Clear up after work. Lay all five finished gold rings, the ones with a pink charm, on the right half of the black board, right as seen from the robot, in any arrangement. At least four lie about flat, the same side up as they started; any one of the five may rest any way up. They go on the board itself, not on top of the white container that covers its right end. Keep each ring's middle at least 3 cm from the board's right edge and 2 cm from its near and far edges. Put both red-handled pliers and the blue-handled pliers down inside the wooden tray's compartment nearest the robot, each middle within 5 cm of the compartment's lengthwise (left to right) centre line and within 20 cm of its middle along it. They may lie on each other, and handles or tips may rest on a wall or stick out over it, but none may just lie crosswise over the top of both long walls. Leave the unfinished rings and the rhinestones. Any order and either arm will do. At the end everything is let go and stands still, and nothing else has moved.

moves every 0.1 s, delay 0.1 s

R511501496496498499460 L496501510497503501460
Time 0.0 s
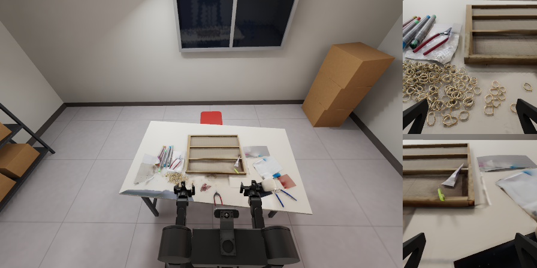C547 R578787393500536593600503499099e588784273 L463788393500539592600501499099e450783274

R521501493492497499460 L491502520495506501460
R545498487488495496460 L480500541492511503460
R556497483485493495460 L474499555490515504461
R566497480483493492476 L466500564489515506477
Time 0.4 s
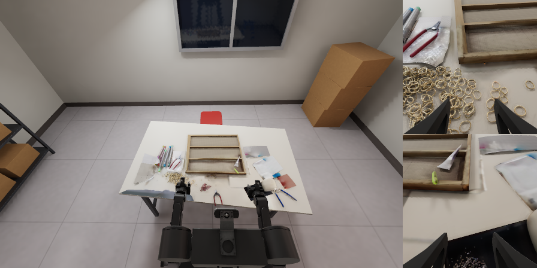C547 R586790389492552585600504507042e598781272 L462790401512548587599501485042e442781284

R567500478481492493492 L465505564486515506491
R566503478481492493500 L468510563484516505500
R571509477479493493500 L467510563484516504500
R562514479478493494500 L467511555484514504500
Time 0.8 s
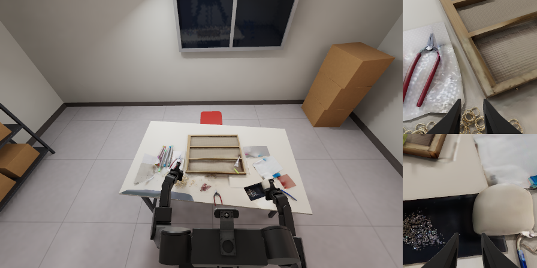C547 R609789380486573567598500521025e622769272 L452790425529563572591504460025e426767313

R556515482479494494500 L470514547484513504500
R536516490489498497500 L477520531489506502500
R523515498497501499500 L482523519493501501500
R506512499 L490520505494499500500
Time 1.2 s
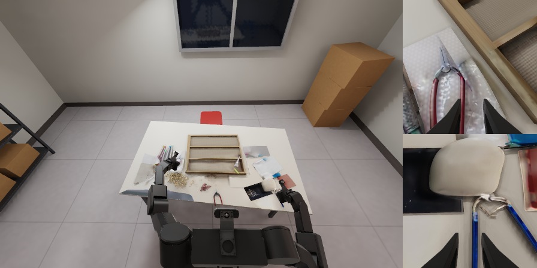C547 R627793374486587548596500528025e636757272 L444793442536572559584503446025e422749337

R503507500 L498512498496499500500
R500503500 L501502500
R500502501 L503498502
R500503501 L503498501
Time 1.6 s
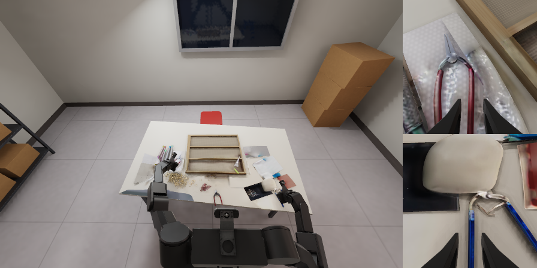C547 R628795374486587548596500528025e636757272 L441798441535575556585500447025e422746340

R500503501 L503498501
R499502500 L503498502
L503498502
L503498502
L503498502
L502497502
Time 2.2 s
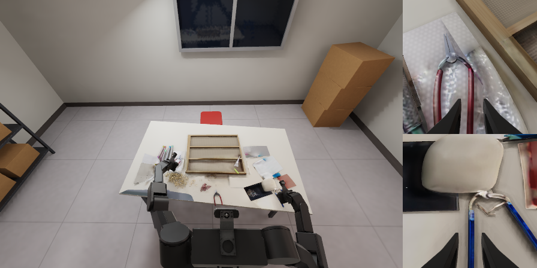C547 R628796373486587547596500528025e636757272 L441798441535575556585500447025e422746340

L501497502
L500498501
hold
hold
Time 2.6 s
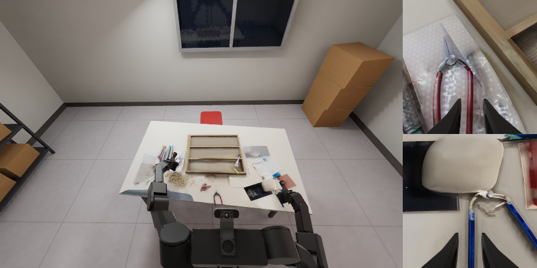C547 R628796373486587547596501528025e636757272 L442797442535575556585500447025e423745340

hold
R501506500 L502502503
R502512499500501500500 L503504507
R503516497 L502507506
R500515497 L501510501
R499512497 L498514497
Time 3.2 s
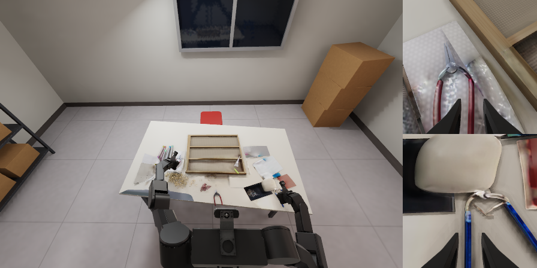C547 R629798374487586548596500527025e636758273 L443798444535574557585501447025e424744343

R499510497 L498515496
R499508498 L499511498
R499507498 L500506500
R499505498500500500475 L499504500
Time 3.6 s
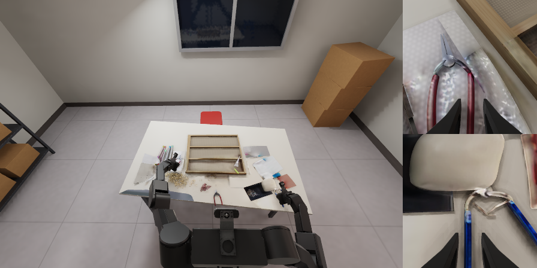C547 R629801374487587548596500527025e636758273 L442802444535574557585500447025e425743344

R499504498500500500475 L500504499
R498503498499500500487 L500504498499501500475
R499504497 L499504499499501500475
R498504497 L498503499499500501488
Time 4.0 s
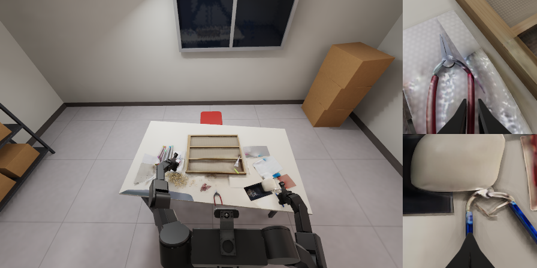C547 R629801374486586549596500527000e636758273 L443802444536574557584500446010e425743344

R498504497 L499503499499500501492
R498504497 L501502498500501500492
R498504497 L501502498500501500492
R498504497 L500502499
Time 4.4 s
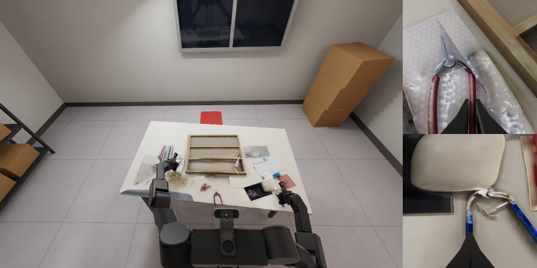C547 R629801374487586549596500527000e636758273 L442802444536575556584500446008e425742345

R498504497 L499502499
R498504497 L500502499
R498504497 L499502499
R498504497 L499502499
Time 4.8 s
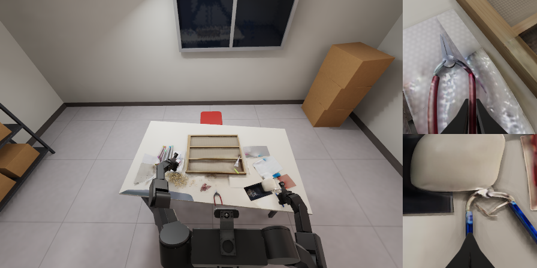C547 R629801374487586549596500527000e636758273 L443802444536574556584501446008e425742345

R498504497 L499502499
R498504497 L499501499
R498504497
R498504497
R498501497499500500526
R498497497499500500526
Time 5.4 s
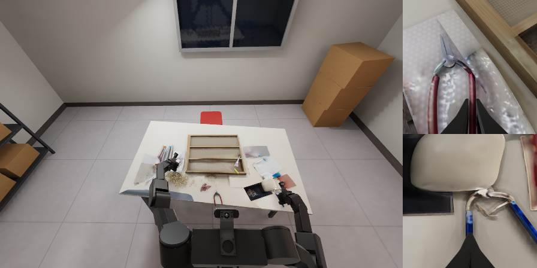C547 R629801374487586549596500527002e636758273 L443802444536574557584501446008e425742345

R498497498500500501521
R498495500
R499498500
R498501500
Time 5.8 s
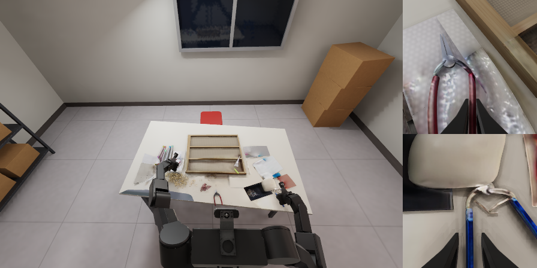C547 R629801373487587547596500526025e635758273 L443802444536574556584501446008e425742345

R499503499
R499505498
R501506498
R501506497
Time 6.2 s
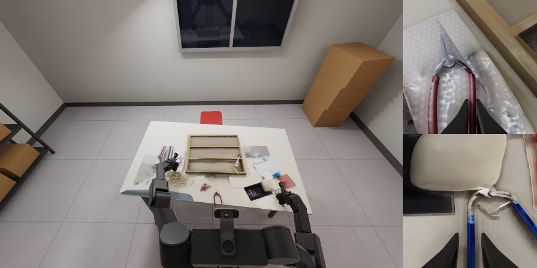C547 R629802374486586549596500527025e635759273 L443802444536574556584501446008e425742345

R501505498
R501504498
R500503498
R500501498
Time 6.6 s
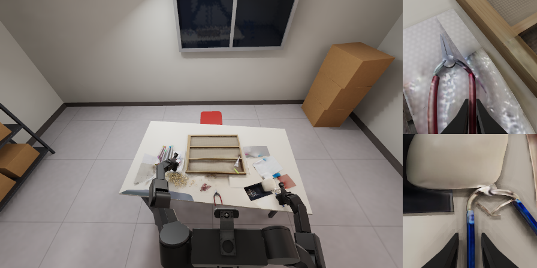C547 R629803374486587548596500527025e635759273 L443802444536574556584501446008e425742345

R500501498
R500501498
hold
R500501498
R500501498
R500501498
R500501498500500499475
R500501498500500499475
R499501498499500500487
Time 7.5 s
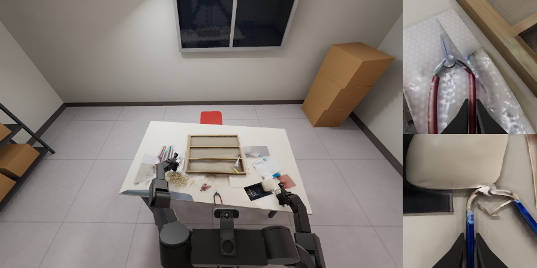C547 R629803374487586548596500527011e635759273 L443802444536574556584501446008e425742345

R499501498499500500492
R499501498500500500492
R499501498500500500492
hold
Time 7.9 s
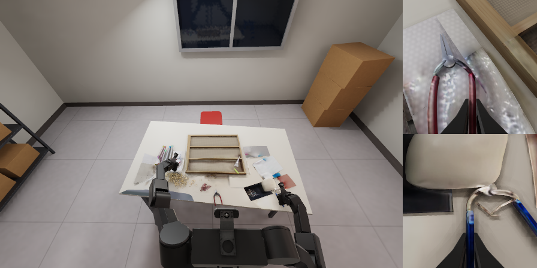C547 R629803374487586549596500526009e635759272 L443802444536574556584501446008e425742345

hold
hold
hold
R501495499495500497492 L500494500
R501490499491500495492 L500488500
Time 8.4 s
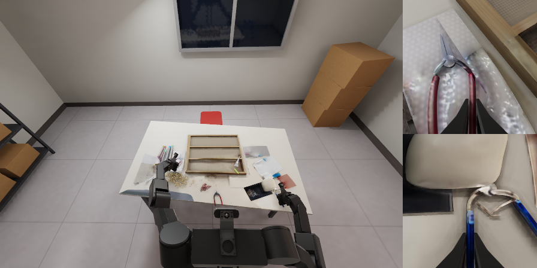C547 R629803373488587547597499526009e635759273 L443802444536575556584501446008e425742345

R502483503488499492492 L501485500
R504478506487498490492 L500482500
R505474509487498489492 L497481500
R505473511488499489492e524472533 L496480501
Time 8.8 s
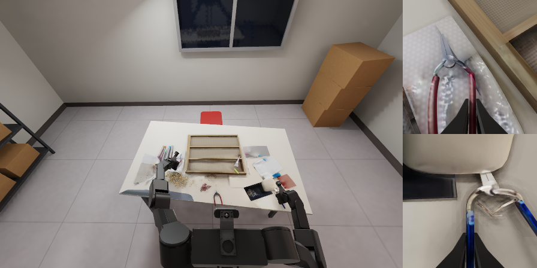C547 R629801370497597526596496527009e637757278 L444798443536576554584500445008e425743344

R505474513491499490492e525468531 L497480501
R509474511492497490492 L497481501
R506480510499499495492 L498488500
R510484507503499497492 L497494500
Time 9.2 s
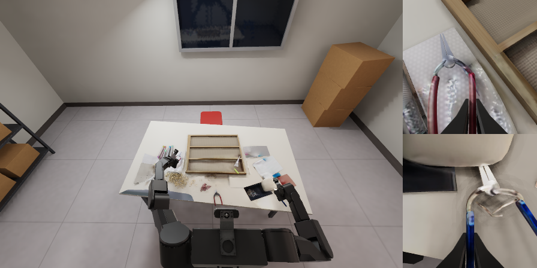C547 R629797369507599508595491529009e644748287 L444791444536576555583500445008e424744342

R514486499504500498492e521468497 L497499498
R516487492503500498492e525460492 L497500498
R523488483501498495492 L497500498
R517490484 L496499499
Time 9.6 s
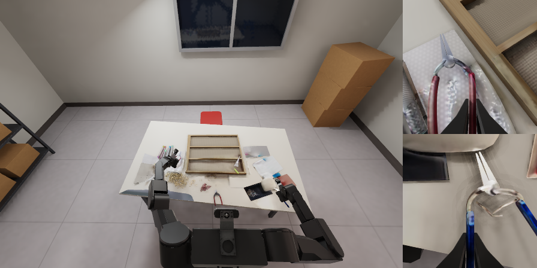C547 R633795366508599509595489529009e650739286 L444791444536576555583500445008e423744342

R514485488e517466490 L497499500
R515475496503500498492e519458497 L498499500
R514465503503498495492
R506466504503499498492
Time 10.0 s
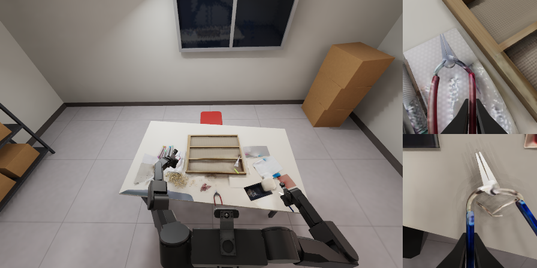C547 R637793360508599508595490529009e655729281 L443791443536575555584501445008e423744342

R501477505503499500492
R505482507504499498492e506481503
R505487508504500499492e505484504
R505487506502499498492
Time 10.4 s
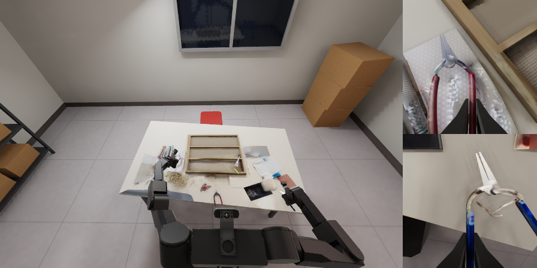C547 R637789359508599509595490529009e657724281 L443791443536575555584500445008e423744341

R503488509503500499492
R503488509503500499492
R503488509503500499492
R502491507
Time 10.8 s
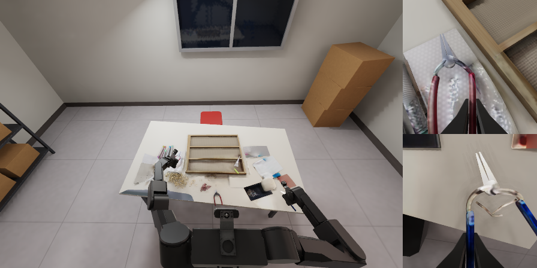C547 R637787359509599509595489529008e657722281 L443791443536575555584500445008e423744341

R501496504
R500498501
R500499501
hold
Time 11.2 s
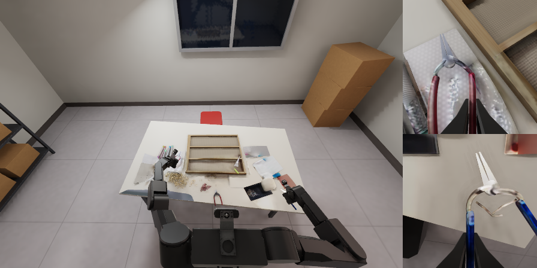C547 R637786361509599511595488529008e658721282 L443791443536575555584500445008e423744341

hold
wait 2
R490500506501498501492 L510500497499503500493
R481499512501497502492 L518499493498505500492
R461498524503494504492e493516524 L535499487497510499493
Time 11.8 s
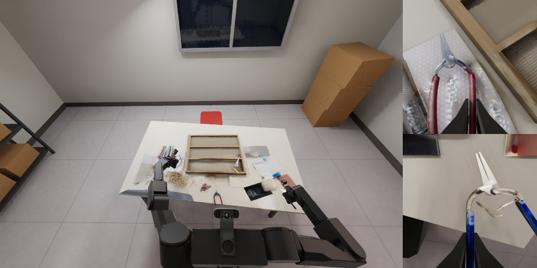C547 R637785362509599511595488530008e657722284 L444790443537576554583500444008e423745341

R444500530503491506492e489523533 L549500483496515499492
R435499534503489507492 L562500481495518498492
R433500538504490508492 L569498481495519498493
R432502538504490508492e476526546 L564500481495519499492
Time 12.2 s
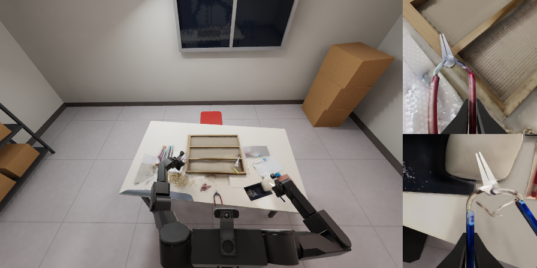C547 R618783374501599515592493539008e653730296 L459790435547578541571494430008e426748341

R436503538503491508492e476517549 L560503481495519499492
R441504537502491506492 L541513488497512499492
R439506538502492507492 L525520495499505499492
R435508538502491507492 L509523497498501502493
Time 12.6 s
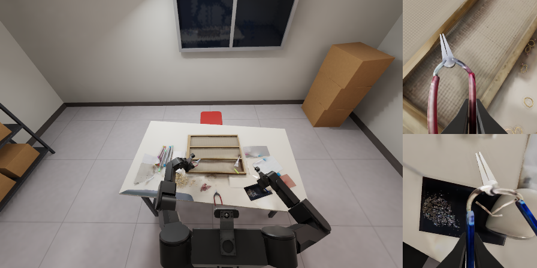C547 R594783388490597520586498551008e644738313 L478791429556578528556490418008e433750343

R437507538502491507492e466504549 L505520497497501501492
R439505539502492506492e466497550 L506513497497501501492
R442505538501491504492 L506509498497501501492
R437506538502491506492 L508503499499501501514
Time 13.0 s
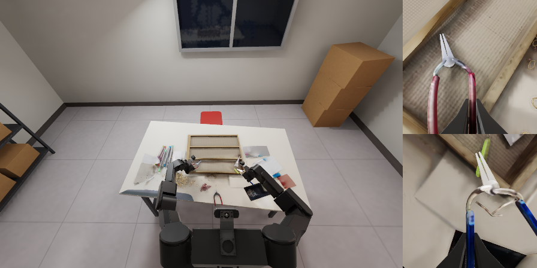C547 R570784403479595522578503563008e630740331 L477796428555579527556489418008e433750343

R436508537501492506492 L508503500499501501509
R439507538501492506492 L508494499499502500507
R440506540501493505492e448489540 L508485499
R445509537501493504492 L500470498501501499533
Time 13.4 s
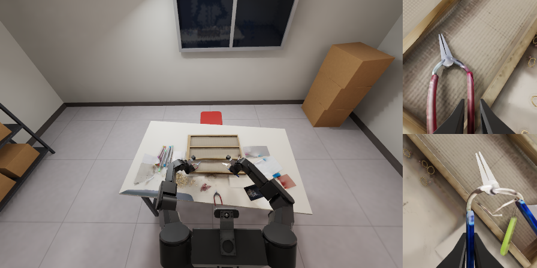C547 R545784418466591523568507573008e613741347 L478796427554580525556488418017e433751343

R449513532501493504492 L492462494502500500533
R470527519499497502492 L470473482503500500522
R488540509 L450487470
R501538501497502498492 L438499466499498503500
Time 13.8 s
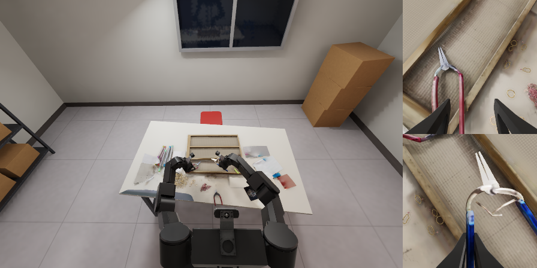C547 R528788429459588523560508579008e596736357 L474784423557578525553487416049e429752339

R503530498497502498492 L445497468
R494517494 L464493478e465487477
R491512492 L472495484e469484483
R491510493498499501514 L483501489500501504500
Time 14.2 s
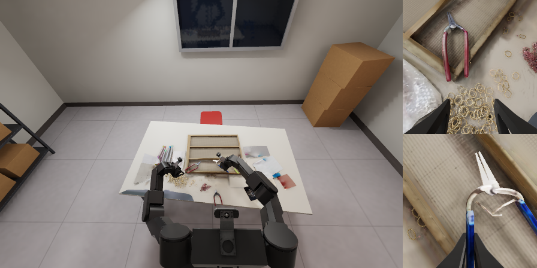C547 R531795431461589523563507578008e594737358 L455781413557578526555488418049e416751328

R492510493498499501512 L497504495
R493510493498500500510 L504505497
R493511493 L504504498
R494510493 L504504498
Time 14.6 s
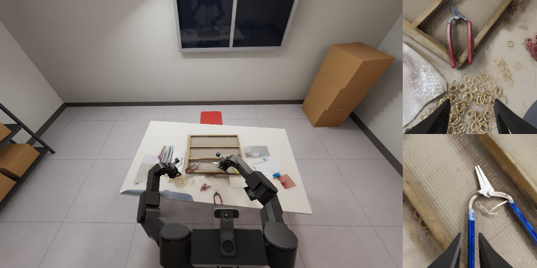C547 R529795430460589523562507578019e594737358 L451780412555579527556489418049e412749326

R498508495 L504505497
R502504499 L503504498
R502503499 L503503499
R502503499 L502501500
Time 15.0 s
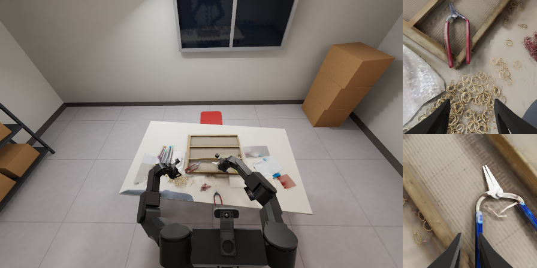C547 R528796429460589522562508578019e593738358 L451781411555579526555489417049e412749325

R501503499
R501503499
R501503499
R501503499
R501503499
R501493499
R501484499
R500473489502503501507
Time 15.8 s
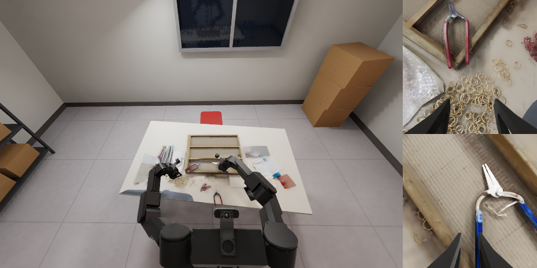C547 R528796429462590521562508578019e594738357 L452782411555579526555489417049e412749325

R499464482505506503507
R498476457509510505505
R496492439511515506500
R491501421511516507500
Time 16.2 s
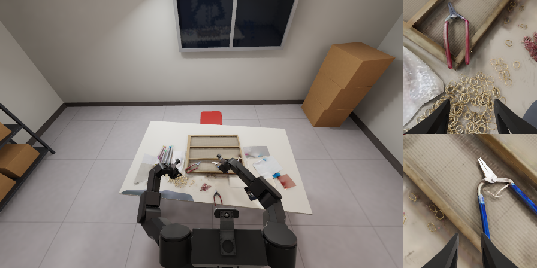C547 R530790421466588533575504566025e601746349 L452782411555579526555489417049e412749325

R491500416512518507500e513558433
R491493418514518507500e503553433
R488493419512516509500
R489496432510515507500
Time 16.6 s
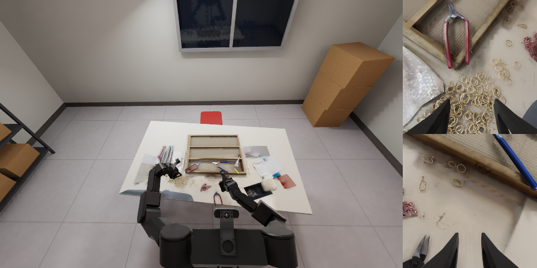C547 R532794393478580556592497540025e605766325 L452782411555579526555489417049e412749325

R486500439509515507500
R485505458505507506500
R487512473500499504500
R497503494
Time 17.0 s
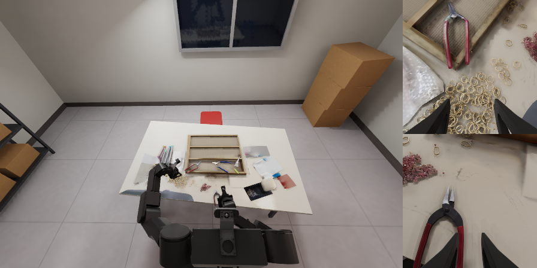C547 R529798372485573567597499523025e600777306 L452782411555579526555489417049e412749325

R500498500
R501498500
R501498500
R501498500
R501498501
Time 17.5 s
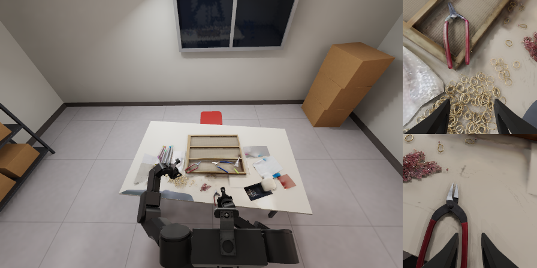C547 R528798372484572567597500523025e600778305 L452782411555579526555489417049e412749325

R501497501
R501497501e500501497
R501497502
R502498501
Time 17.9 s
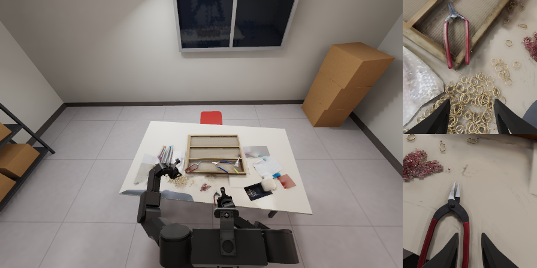C547 R528798372483572567597500524025e600778305 L452782411555579526555489417049e412749325

hold
hold
hold
hold
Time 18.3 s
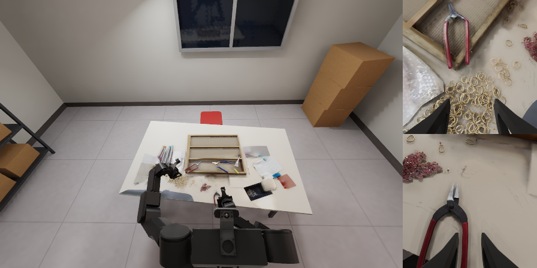C547 R528798372483572567597500524025e600778305 L452782411555579526555489417049e412749325

hold
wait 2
R495502499
R492504499500501500500
R492508499
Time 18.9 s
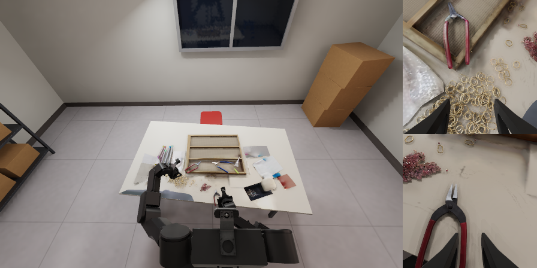C547 R528798372484572568597499523025e600778304 L452782411555579526555489417049e412749325

R493512499
R498514498
R498515497
R498513498
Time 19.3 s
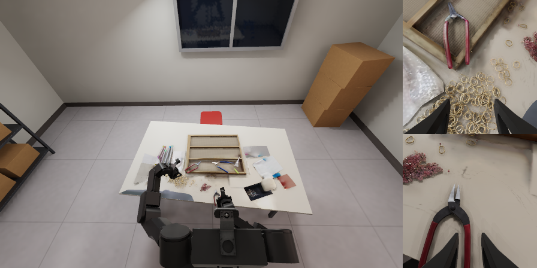C547 R527799372484571569597500523025e598779303 L452782411555579526555489417049e412749325

R498512498
R498509499
R498509498
R498508498
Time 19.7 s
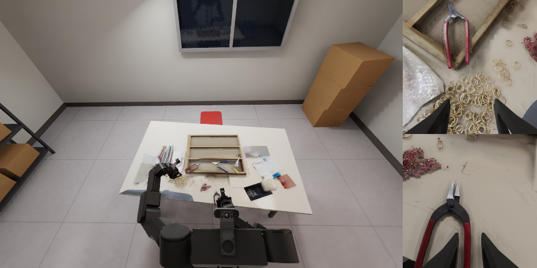C547 R527801372484571568597499523025e598779303 L452782411555579526555489417049e412749325

R498507498
R498506499
R498506499
R497504499
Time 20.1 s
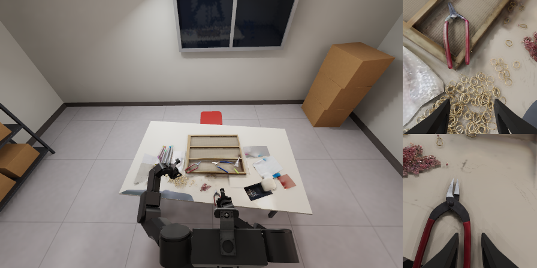C547 R527802372485572568597499523025e598779303 L452782411555579526555489417049e412749325

R497503499
R498503500
R500502500
R500502500499500500475
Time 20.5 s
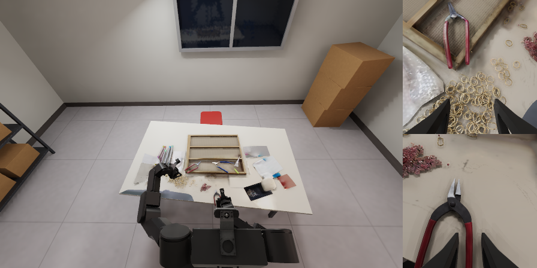C547 R527802372484572568597500523025e598779303 L452782411555579526555489417049e412749325

R500502500499500500475
R502502500500501499487
R502502500500501499493
R501502500500500499493
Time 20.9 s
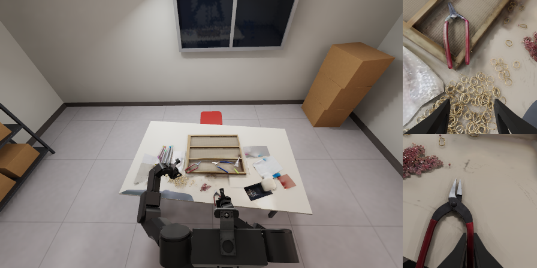C547 R526802372484572568597500523008e597779303 L452782411555579526555489417049e412749325

R501502500499500499493
R502502500
R501502500
R502502501
R502502500
R502502501
R502502501
R502502500
R502502501
R502493501
R502484501
R499469510501497501493
R495455521502494502493
R491456549504489503493
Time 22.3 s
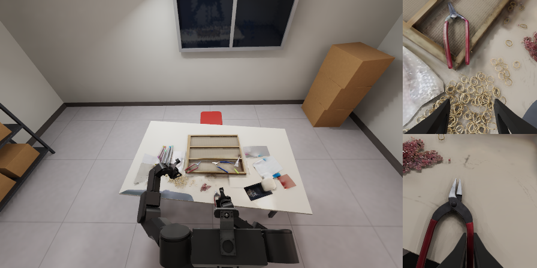C547 R526800371485577562597500524008e597778307 L452782411555579526555489417049e412749325

R489465568505484504493
R499480578504485500493
R505490578502487499493e506471547
R503492576501487499493e499470545
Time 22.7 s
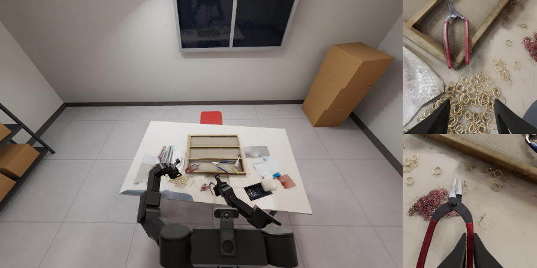C547 R518792392464576555587505549008e599769325 L452782411555579526555489417049e412749325

R500492576500487500493
R493489576501486501493
R493487577501487501493
R495492573499487500493
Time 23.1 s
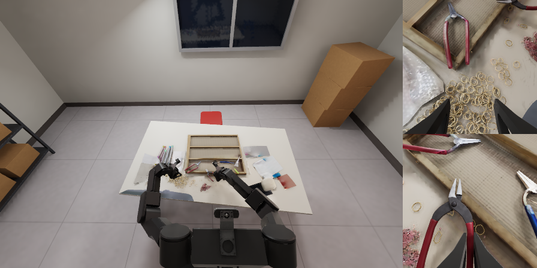C547 R515791418451575543572508569008e595755343 L452782411555579526555489417049e412749325

R496497569498487499493
R500510549499494498493
R503522531499499498493
R506524513498500497493
